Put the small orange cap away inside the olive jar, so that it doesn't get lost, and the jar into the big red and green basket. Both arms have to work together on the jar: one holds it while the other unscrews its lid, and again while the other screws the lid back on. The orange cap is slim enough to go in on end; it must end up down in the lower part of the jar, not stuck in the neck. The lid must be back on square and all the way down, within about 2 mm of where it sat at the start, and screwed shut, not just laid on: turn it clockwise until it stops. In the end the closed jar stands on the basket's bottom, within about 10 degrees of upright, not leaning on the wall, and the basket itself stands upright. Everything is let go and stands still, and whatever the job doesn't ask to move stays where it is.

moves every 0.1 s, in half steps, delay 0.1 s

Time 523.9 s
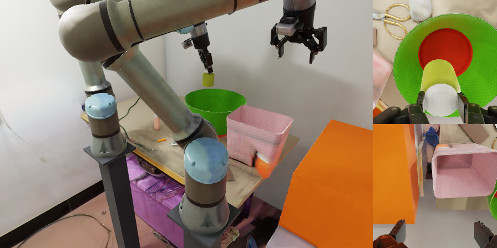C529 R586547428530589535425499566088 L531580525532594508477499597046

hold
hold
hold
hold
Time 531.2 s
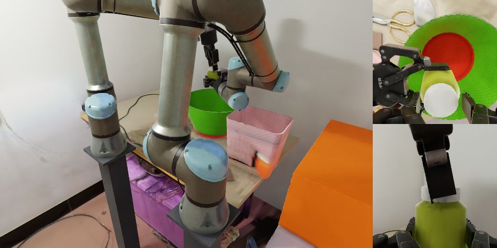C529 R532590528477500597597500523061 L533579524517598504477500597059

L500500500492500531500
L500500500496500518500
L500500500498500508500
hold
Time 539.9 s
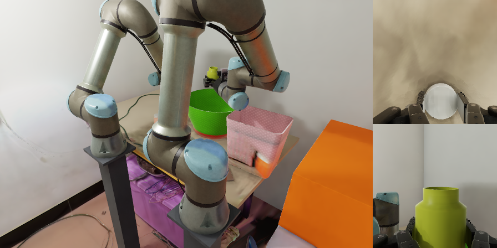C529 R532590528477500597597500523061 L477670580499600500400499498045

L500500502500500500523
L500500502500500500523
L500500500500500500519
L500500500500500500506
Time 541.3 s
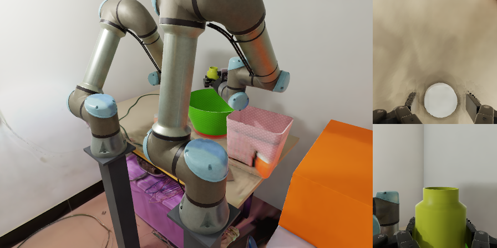C529 R532590528477500597597500523061 L477668580499600500400499498068

L500412500498520502494
L500414482495532503489
L499416465495536503494
L497422434495536503491
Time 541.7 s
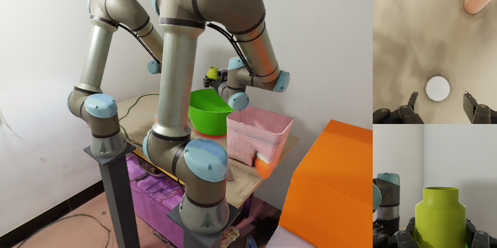C529 R532590528477500597597500523061 L477652578498600498401498511060

L497424418495534503495
L496428403495532503492
L496430403495532503495
L495434399495534503491
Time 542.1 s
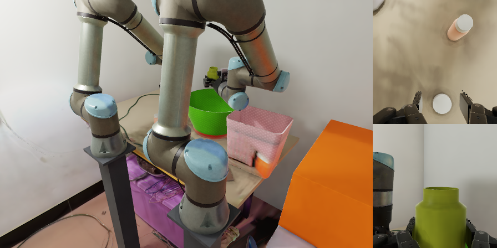C529 R532590528477500597597500523061 L476639564496600496405497532051

L495434399495536505495
L495440407495534503491
L495446415495530503500
L496468450498518502500
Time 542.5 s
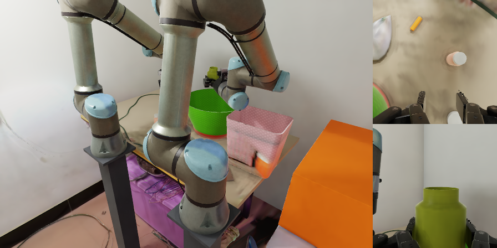C529 R532590528477500597597500523061 L475627547492600494414496551042

L499486477498508502500
hold
hold
hold
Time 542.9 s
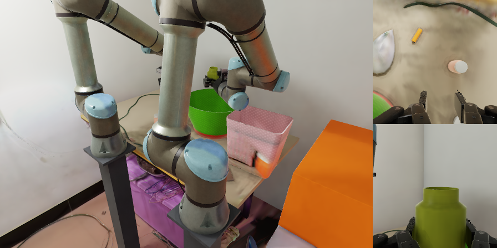C529 R532590528477500597597500523061 L475624542491599494417497556040

L504522480500510502500
L514574431495532503500
L514632372491562506500
L498660334486580509500
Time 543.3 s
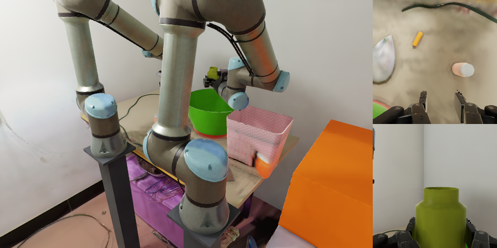C529 R532590528477500597597500523061 L476632535490599493425497566040

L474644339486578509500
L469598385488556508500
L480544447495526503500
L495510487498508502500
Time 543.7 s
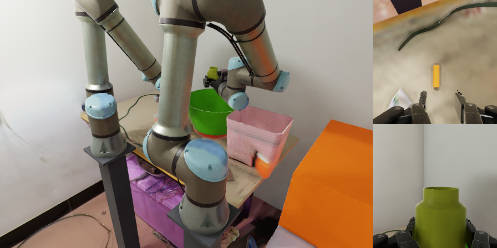C529 R532590528477500597597500523061 L473654510481598492458500591040

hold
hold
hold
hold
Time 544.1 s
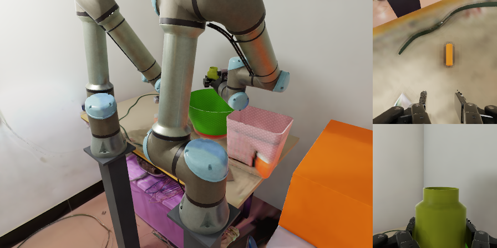C529 R532590528477500597597500523061 L473655509481598491460500592040

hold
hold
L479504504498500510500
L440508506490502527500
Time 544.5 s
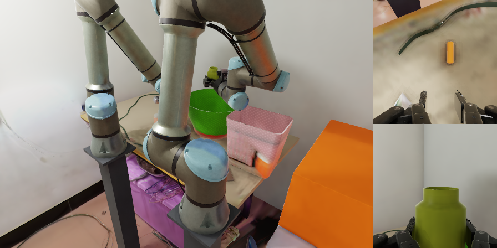C529 R532590528477500597597500523061 L472655509480598491460500592040

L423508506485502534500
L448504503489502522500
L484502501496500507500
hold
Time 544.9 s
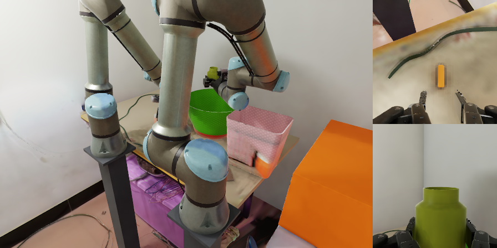C529 R532590528477500597597500523061 L462656510466593485461500592040

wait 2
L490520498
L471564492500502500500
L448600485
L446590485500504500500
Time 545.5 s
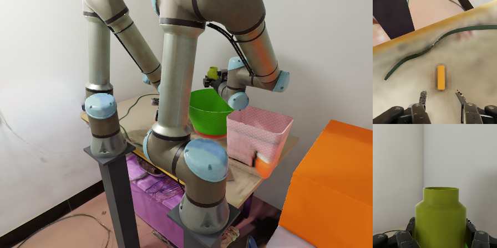C529 R532590528477500597597500523061 L460662509466593485461500592040

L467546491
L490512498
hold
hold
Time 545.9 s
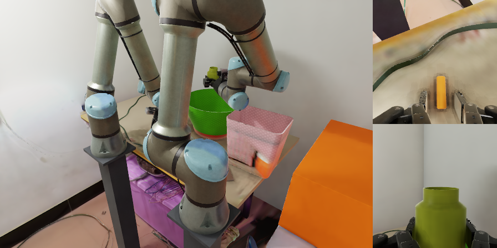C529 R532590528477500597597500523061 L454671508466593486462500593040

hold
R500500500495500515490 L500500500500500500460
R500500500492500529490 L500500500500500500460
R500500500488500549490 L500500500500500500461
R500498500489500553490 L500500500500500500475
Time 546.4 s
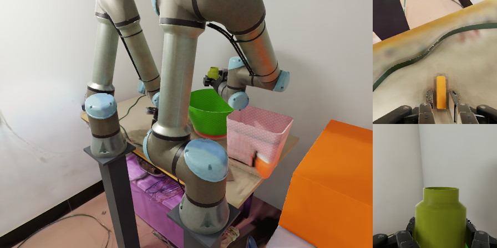C529 R532590528477500597597512523061 L454671508466593486462500593019

R500500500486500558490 L500500500500500500488
R500500500487500554490 L500500500500500500488
R500500500488500549490 L500500500500500500488
R500498500492500539490
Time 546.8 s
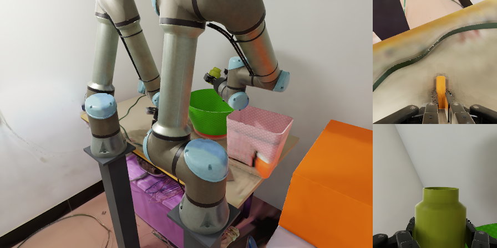C529 R532590528477500597587546520061 L454671508466593486462500593012

R500500500496500522490
R500500500498500508490
hold
hold
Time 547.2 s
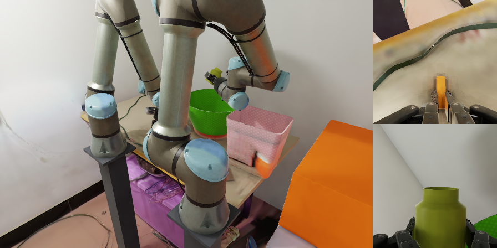C529 R532590528477500597580557519061 L454671508466593486462500593012

L511468504
L522436511
L539398516
L543388517
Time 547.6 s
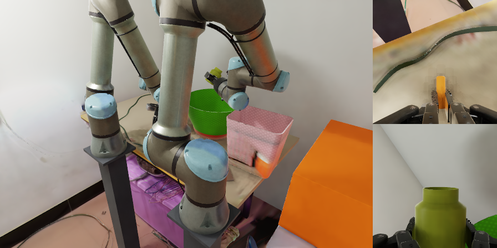C529 R532590528477500597580557519061 L457664509465593486462500593012

L549378520
L547380520
L550380523
L552384525
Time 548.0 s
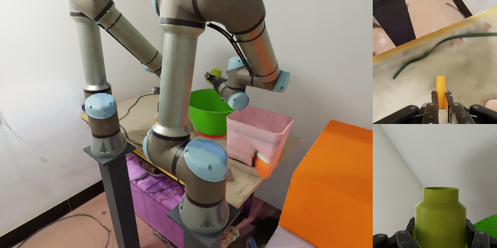C529 R532590528477500597580557519061 L465643512465593486462500593012

L562390533504502493490
L568396539505502485490
L578406547510504473490
L581412552511504466490
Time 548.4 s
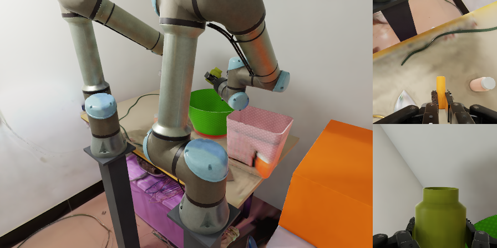C529 R532590528477500597580557519061 L476624518471595488463500593012

L588420557512506460490
L590422560512506460490
L593426562512506460490
L593426562512506460490
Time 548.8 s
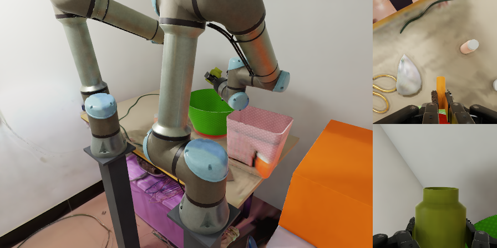C529 R532590528477500597580557519061 L492610528493600496467501594012

L593426562512506460490
L592428560512506462490
L592428560512506462490
L591428562512506462490
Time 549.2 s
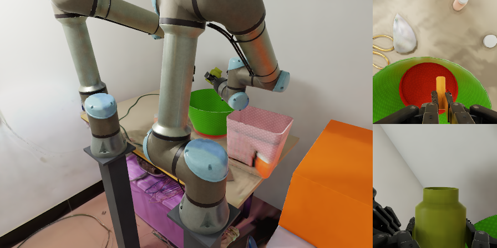C529 R532590528477500597580557519061 L508597540518598504471502596012

L593428562512506460490
L591428562512506460490
L586430557512506462490
L580434556511506466490
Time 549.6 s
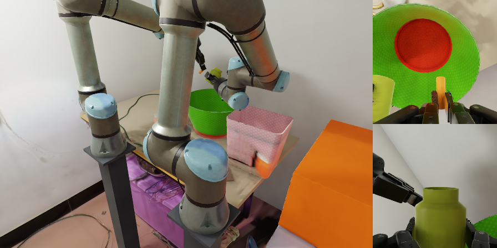C529 R532590528477500597580557519061 L525584551542590510475501597012

L550458533506504479490
L521482515502502492490
hold
hold
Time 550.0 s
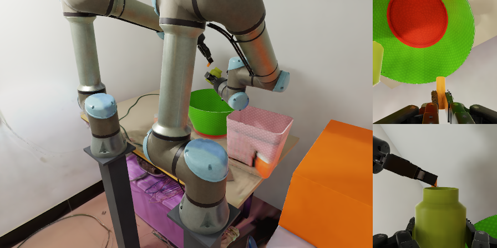C529 R532590528477500597580557519061 L533577556553584512477500597012

L521490466
L564468387
L594448315
L578450322
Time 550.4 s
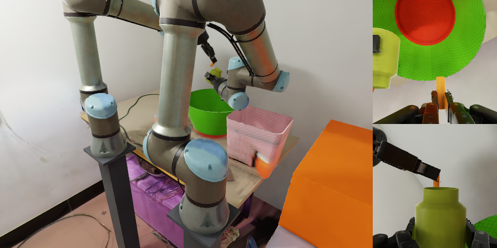C529 R532590528477500597580557519061 L540574545553584512477500597012

L536474403
L508492473
hold
hold
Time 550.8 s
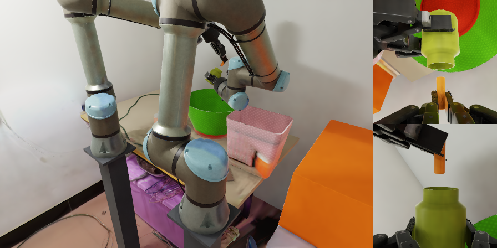C529 R532590528477500597580557519061 L547569528553584512477500597012

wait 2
L490514498
L475542493
L467552491
L479534494
L492508498
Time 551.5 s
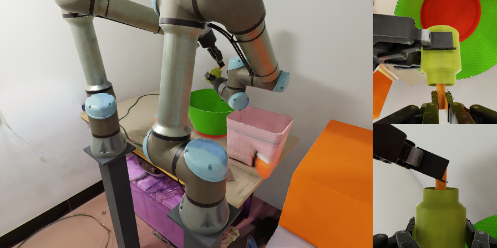C529 R532590528477500597580557519061 L543576527552584512477500597012

hold
hold
hold
L500500500500500498524
L500500500500500498524
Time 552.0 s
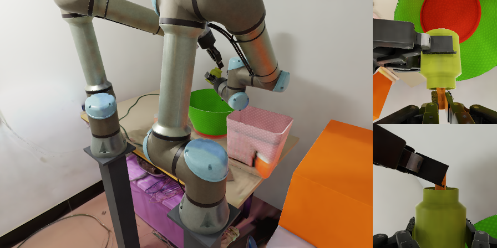C529 R532590528477500597580557519061 L543576527553584512477500597012

L500500500500500500524
L500500500500500500516
hold
hold
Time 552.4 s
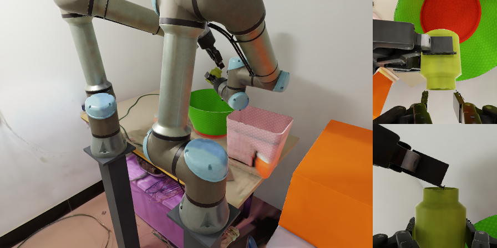C529 R532590528477500597580557519061 L543576527553584512477500597036

hold
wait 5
L488472498
L475444495
L471422494500500500510
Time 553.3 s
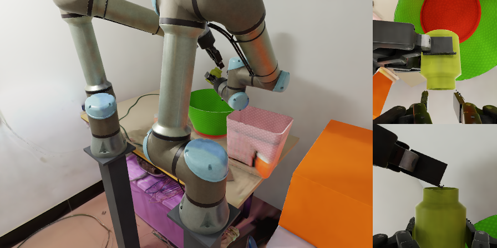C529 R532590528477500597580557519061 L542574526553584512477500597037

L475426495500500500510
L474438509495488503515
L466446524492478507506
L449444547490472508509
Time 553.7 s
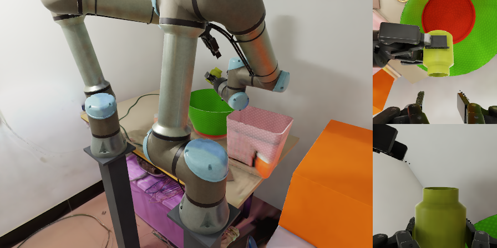C529 R532590528477500597580557519061 L536562526551585513473501596049

L437436558490476508500
L429430567490474508508
L429432565488474508500
L429434565488470508509
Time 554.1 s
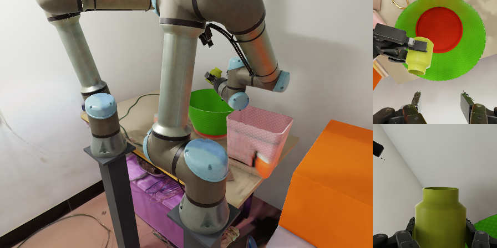C529 R532590528477500597580557519061 L525551537544589515458505591057

L427434566486470509505
L434440562488470510509
L439444557488474508500
L464468533495484505500
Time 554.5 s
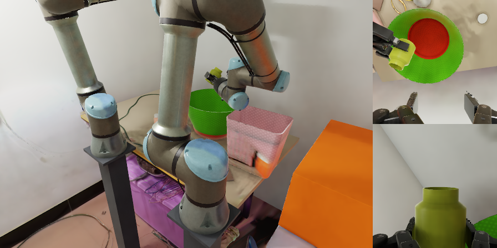C529 R532590528477500597580557519061 L512540548536592515442509581066

L485486515498492502500
hold
hold
hold
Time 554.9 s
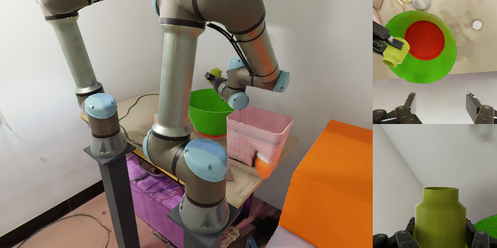C529 R532590528477500597580557519061 L509538551534593516437510577069

L505524513498494502500
L512594551491480506500
L512698601483458513500
L492798635476438517500
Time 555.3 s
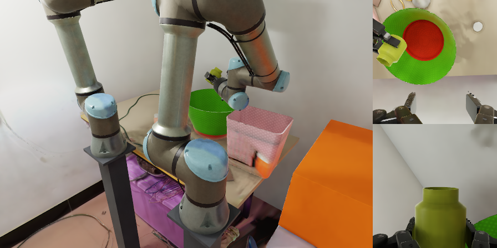C529 R532590528477500597580557519061 L510547556531594515432511572069

L485718591483454513500
L454750584481450514500
L415788572480440518500
L419762563482446517500
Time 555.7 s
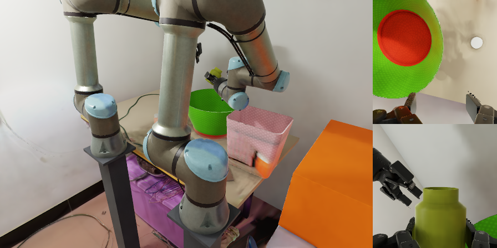C529 R532590528477500597580557519061 L506592574518598511411511545069

L399740532484448517500
L385728513485450515500
L394704507485456513500
L414646492490468510500
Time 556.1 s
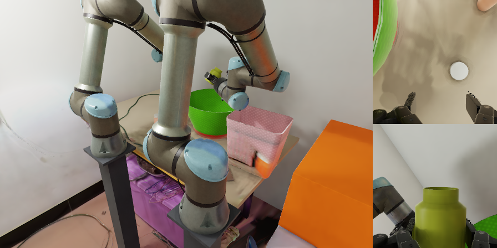C529 R532590528477500597580557519061 L486640581504600504401504510069

L445590491494480507500
L451578490494482507500
L488518498
hold
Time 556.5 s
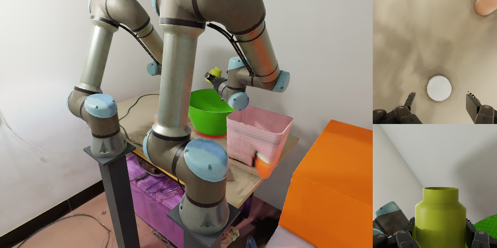C529 R532590528477500597580557519061 L477655580500600500400500498069

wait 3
L502532502
L501590504
L501616504
L498578502
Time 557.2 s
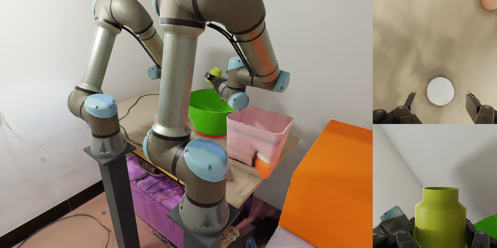C529 R532590528477500597580557519061 L477664580500600500400500498069

L498526500
hold
hold
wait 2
R500500500503500486490 L500500500500500500460
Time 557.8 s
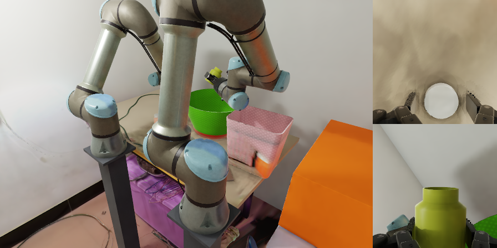C529 R532590528477500597580557519061 L477671580500600500400500497069

R500500500506500471490 L500500500500500500460
R500500500512500453490 L500500500500500500460
R500500500513500446490 L500500500500500500460
R500500500514500444490 L500500500500500500460
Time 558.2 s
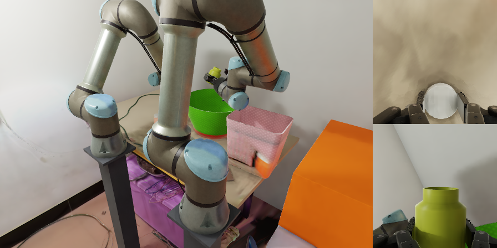C529 R532590528477500597589540521061 L477671580500600500400500498045

R498502500512500443490 L500500500500500500460
R500500500512500453490 L500500500500500500460
R500500500510500461490
R502500500506500479490
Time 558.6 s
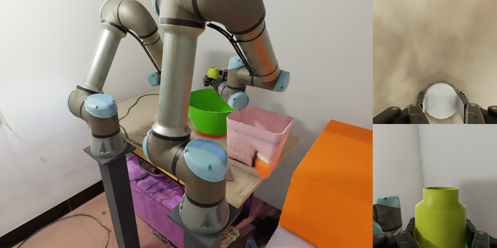C529 R532590528477500597597507523061 L477671580500600500400500498045

R500502500502500490490
R500502500
R500502500
R500502498 L500466500
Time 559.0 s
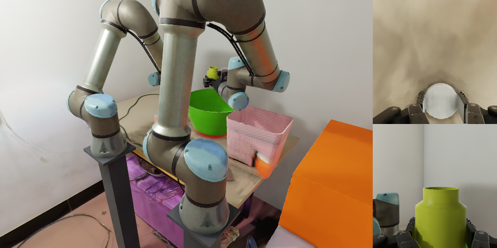C529 R532590528477500597597500523061 L477671580500600500400500498045

R500502498 L500432500
R500500500 L502392500500498500490
L504380503500496498490
L512374492
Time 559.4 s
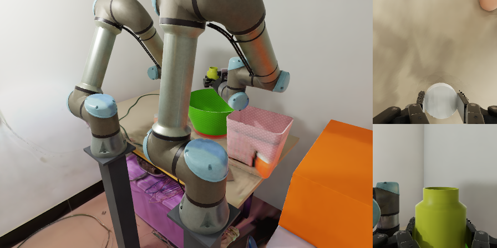C529 R532590528477500597597500523061 L477659580499600500400499497045

L520376484500496498490
L534382466500496500490
L543386458500494500490
L552394447
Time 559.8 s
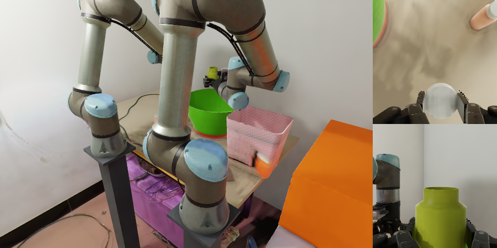C529 R532590528477500597597500523061 L480637576500600499400500494045

L557398444502496500490
L557402440
L560404439500496500490
L557404440500496498490
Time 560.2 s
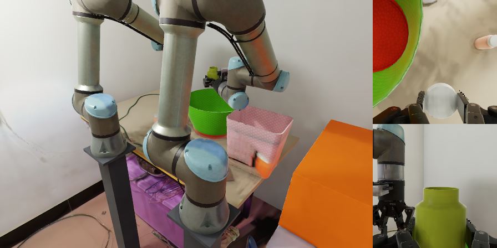C529 R532590528477500597597500523061 L490619566499600500400499492045

L560404439500494498490
L560402439
L560404439500496500490
L558404438
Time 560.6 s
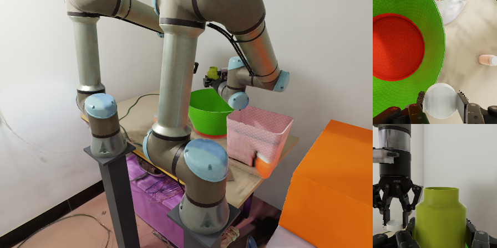C529 R532590528477500597597500523061 L500602555500600500401500489045

L558404438500496500490
L558402438500496500490
L560402439500494498490
L558404438
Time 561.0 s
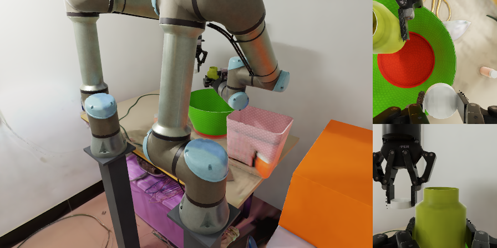C529 R532590528477500597597500523061 L511585544499600500401499487045

L558404437500496498490
L555408440
L553412442500496500490
L534446466
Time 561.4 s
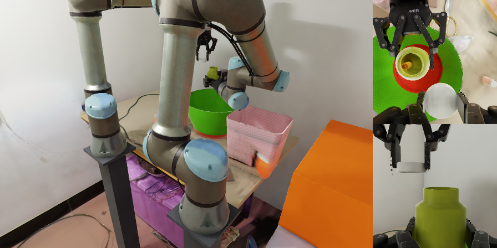C529 R532590528477500597597500523061 L521568533500600500401500485045

L515478485
hold
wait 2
L520522490
L556562469
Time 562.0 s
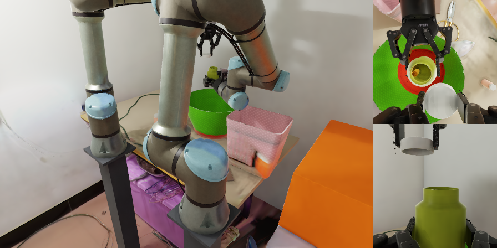C529 R532590528477500597597500523061 L524564530500600500401500484045

L570580457
L545556471
L514518491
hold
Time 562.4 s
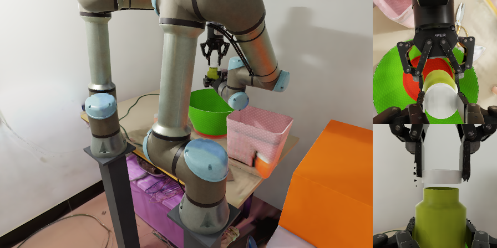C529 R532590528477500597597500523061 L533574524500600500401500484045

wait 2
L500504500
L500508500
L500510500
L500510500
L500510500
